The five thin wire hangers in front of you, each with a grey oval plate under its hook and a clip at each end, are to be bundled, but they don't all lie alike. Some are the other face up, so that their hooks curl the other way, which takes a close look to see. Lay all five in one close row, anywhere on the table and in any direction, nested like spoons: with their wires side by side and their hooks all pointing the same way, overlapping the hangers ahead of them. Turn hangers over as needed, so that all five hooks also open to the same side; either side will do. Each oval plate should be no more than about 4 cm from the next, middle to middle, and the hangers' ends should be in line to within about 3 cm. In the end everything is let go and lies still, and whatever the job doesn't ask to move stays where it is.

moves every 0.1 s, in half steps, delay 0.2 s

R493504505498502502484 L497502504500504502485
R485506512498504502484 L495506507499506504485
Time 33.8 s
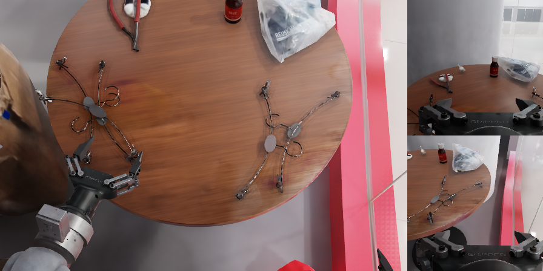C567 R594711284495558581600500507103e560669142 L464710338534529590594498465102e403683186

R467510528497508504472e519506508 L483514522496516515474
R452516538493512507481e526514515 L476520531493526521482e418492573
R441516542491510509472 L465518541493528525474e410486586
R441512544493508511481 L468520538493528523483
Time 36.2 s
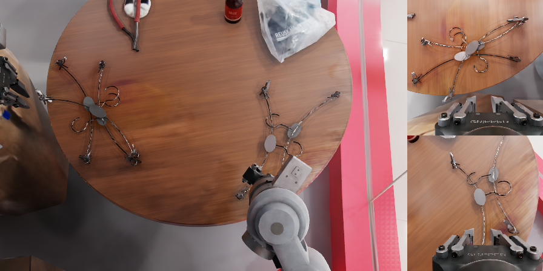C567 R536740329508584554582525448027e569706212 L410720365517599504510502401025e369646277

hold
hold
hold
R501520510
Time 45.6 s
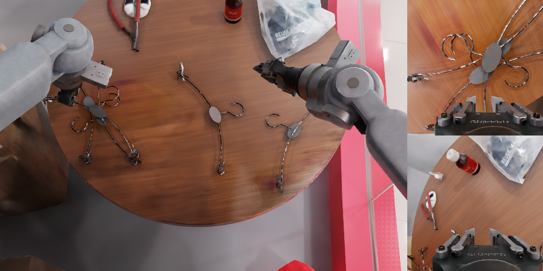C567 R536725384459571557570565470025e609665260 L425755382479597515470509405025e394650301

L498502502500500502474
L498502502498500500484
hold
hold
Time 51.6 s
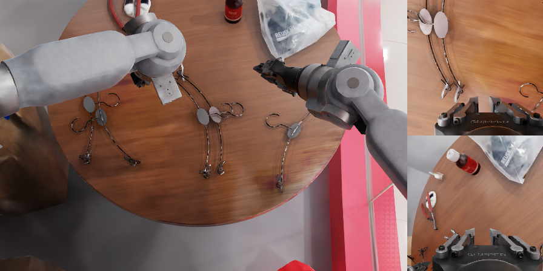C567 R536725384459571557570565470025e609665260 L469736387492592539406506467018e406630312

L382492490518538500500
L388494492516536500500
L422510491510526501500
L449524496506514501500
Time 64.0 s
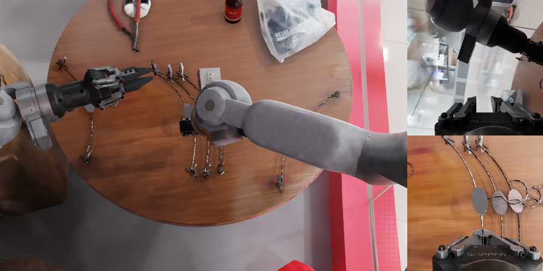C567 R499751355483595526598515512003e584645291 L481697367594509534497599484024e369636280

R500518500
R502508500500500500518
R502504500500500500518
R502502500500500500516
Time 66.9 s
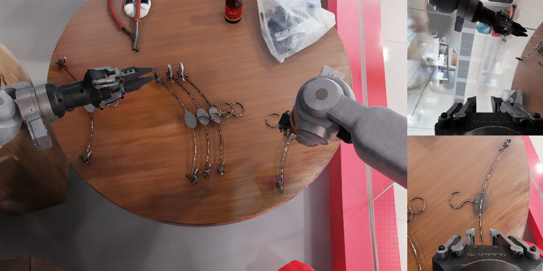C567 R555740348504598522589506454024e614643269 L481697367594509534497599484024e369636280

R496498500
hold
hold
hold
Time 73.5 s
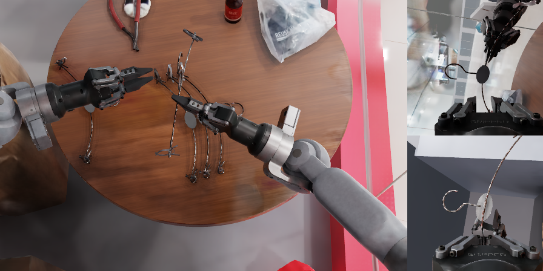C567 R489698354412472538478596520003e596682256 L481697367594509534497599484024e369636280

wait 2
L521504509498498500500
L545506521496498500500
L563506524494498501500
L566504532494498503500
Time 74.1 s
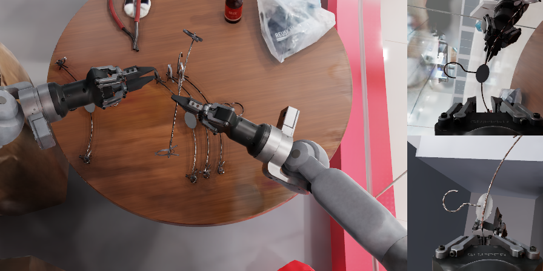C567 R489698354412472538478595520003e596682256 L485698369594510534496598482024e371637282

L558504527
L547500522
L524502515
L513500510
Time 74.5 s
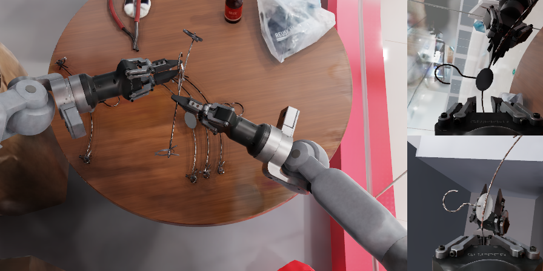C567 R489698354412472538478595520003e596682256 L497699373593512534495598479024e376640288

L505498507502498500475
L503498506502498500475
L500496502500500500484
hold
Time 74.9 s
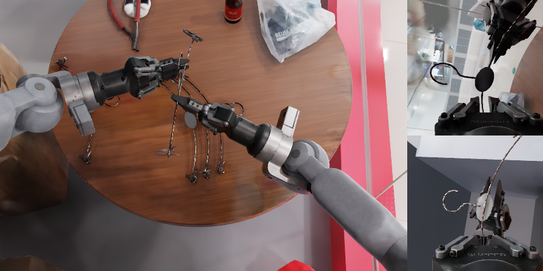C567 R489698354412472538478595520003e596682256 L499699375593511535496598480002e377641290

hold
hold
hold
R500500500500500500524
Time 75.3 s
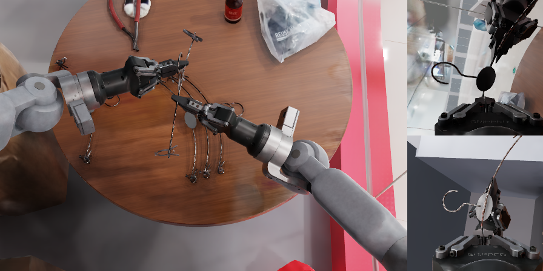C567 R489698354412472538478595520003e596682256 L499699375593512535495598480002e377641290

R500500500500500500524
R519506492500500500520
R536512485500500500506e526484495
R566526476e540478483 L487498496
R579532468 L475496491
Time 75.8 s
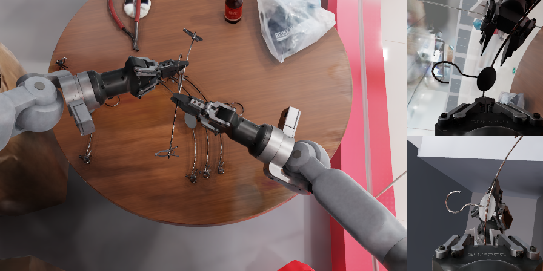C567 R492698353412470538477595520025e598681254 L499699375593512535495598480002e377641289

R604536475501502488500 L469500490500498502498
R619538481500504480500 L474502489500498504498
R600524492500506482500 L485518492498496520498
R566512496501504488500 L492530497498492534498
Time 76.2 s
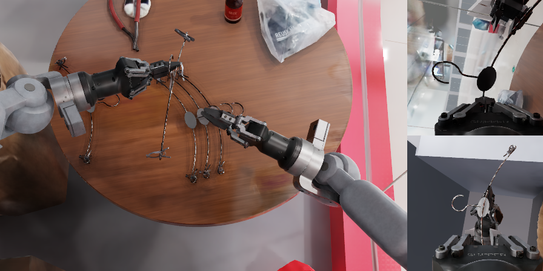C567 R508703348411475538481596520025e605677250 L494699374593513536494598480002e375639287

R524504495 L500530498497488545498
R510502499 L501540494496488551498
Re506484513 L503538492496488553498
Re506480517 L501542492497488555498
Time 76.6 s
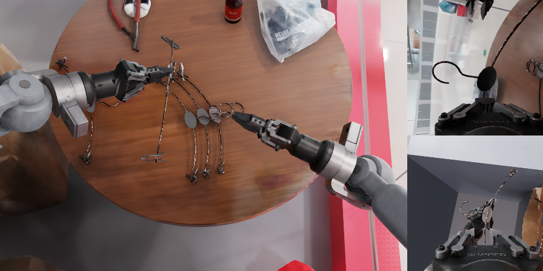C567 R520705347411481540489597521025e612672246 L490707375582538542469592477002e372634285

L505542491497490555498
L503542494497488555498
L500542496497488557498e562508563
L499544494495488557498e579510571
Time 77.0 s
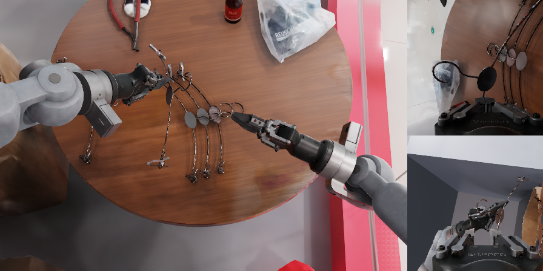C567 R519705347410481540489597521025e613670248 L488718375551571548434568468002e379631293

Re504482516 L500544498497486555498
Re504482518 L495546505497486557498
L491546505497486555498
L489542509498486551498
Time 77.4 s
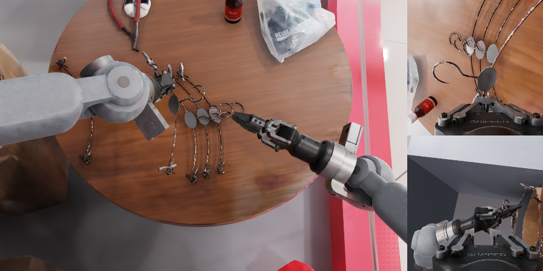C567 R520706347410481540489597521025e613669249 L487728374513587548415535460002e397632307

L487542510498490536498
L489540509499492524498
Re502486514 L487536508499494512498
Re502484516 L496530502e510524499
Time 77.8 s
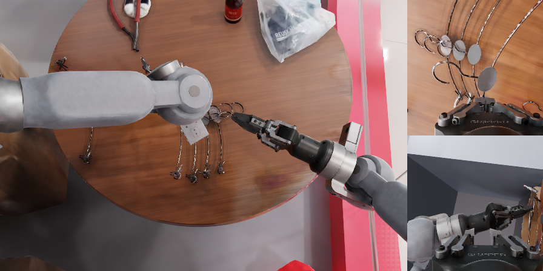C567 R520706347410481540489597521025e614668250 L486735375486587547412511454002e416632317

L492516503e498518496
L496508499
hold
hold
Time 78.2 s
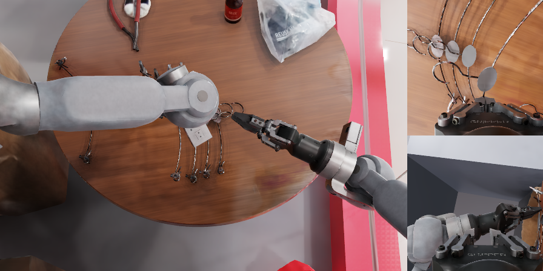C567 R520706347410481540489597521025e614666251 L485739375484587547412509453002e419635317

hold
hold
hold
hold
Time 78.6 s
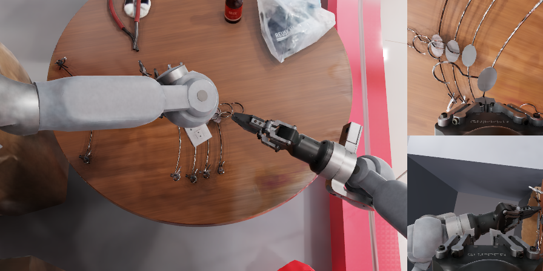C567 R520706347410481540489597521025e614666252 L485739375484587547412509453002e419635317

hold
L502522504501498496498
L503542508503496492498
L501562506503496490498
L499564508504496487498
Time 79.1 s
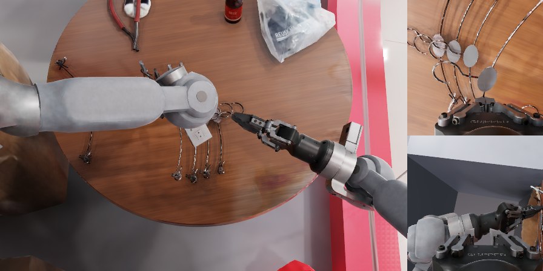C567 R520706347410481540489597521025e614666252 L486743375486587548413512452002e418638316

L497556506503496494498e494550485
L496546502e502544488
L504528500
L502516500
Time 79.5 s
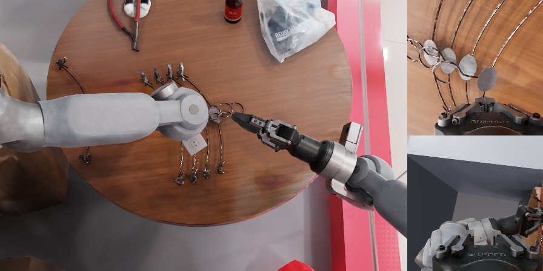C567 R520706347410481540489597521025e614666252 L485754377489586549415517451002e418646314

L500512496498502500517
L499510494498502500518
L497508494498500500515
Le495510495
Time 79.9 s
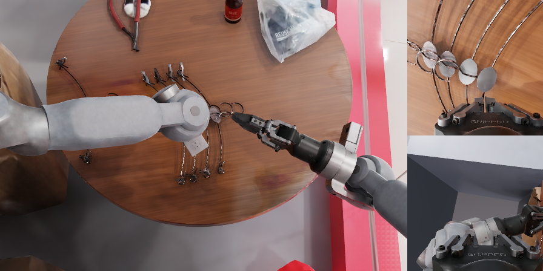C567 R520706347410481540489597521025e614666252 L486756377489586549415518451015e418648313

Le495510495
hold
hold
hold
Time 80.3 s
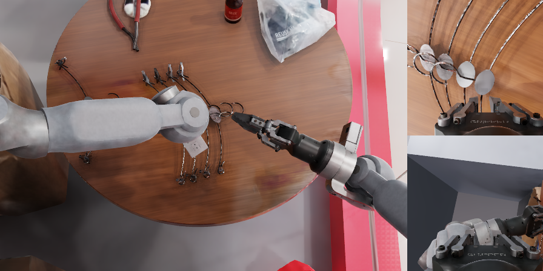C567 R520706347410481540489597521025e614666252 L486756377490587549415517451019e418649313

hold
L501482496
L503466492
L508436485
L511420478
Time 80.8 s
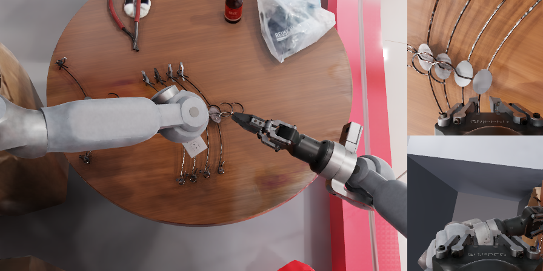C567 R520706347410481540489597521025e614666252 L485754376489587549415517450019e416648313

L496424484e463474495
L479436491498502498500e454480490
L433464508492502499500
L406480524490502497500
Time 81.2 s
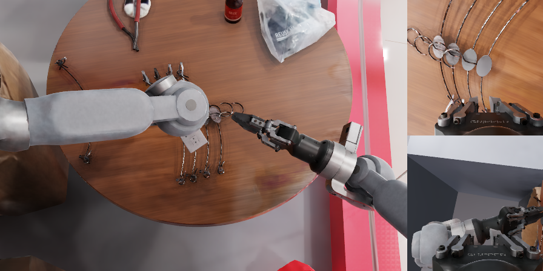C567 R520706347410481540489597521025e614666252 L484741374489587549415517450019e411642313

L377488535490500497500
L375488536488502499500
L372486540488500499500
L372486542490498499500
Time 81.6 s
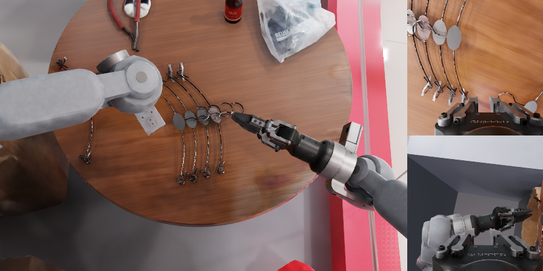C567 R520706347410481540489597521025e614666252 L464737378491591541414514451019e396638307

L376490540492498499505
L382492537490500499505e460496467
L417506526494500499500e479508480
L446522519496498500500
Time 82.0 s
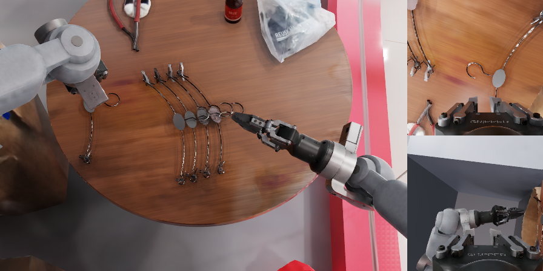C567 R520706347410481540489597521025e614666252 L436735385492594533413510451023e385634299

L480534502
L494530503
L500518500
L500508500
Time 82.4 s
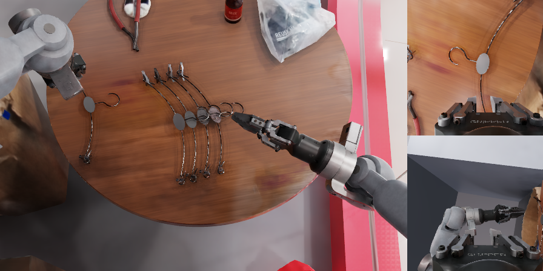C567 R520706347410481540489597521025e614666252 L429740388492595531414509450023e383635298

hold
hold
hold
L501520508
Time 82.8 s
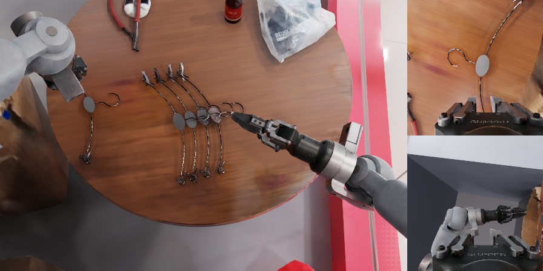C567 R520706347410481540489597521025e614666252 L429741388491595531414508450023e384636298

L500542516502500498500
L494560519
L489566522
L490556519
L490544515
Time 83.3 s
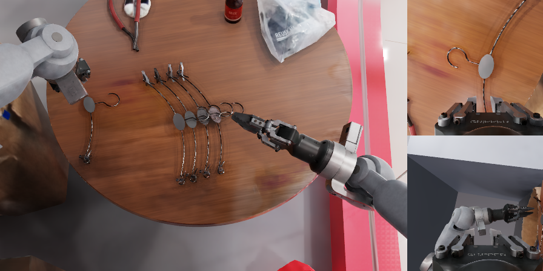C567 R520706347410481540489597521025e614666252 L430751392493594532414510451023e388639300

L489528509
L495516505
L498508502500500500475
L498504500500500500475
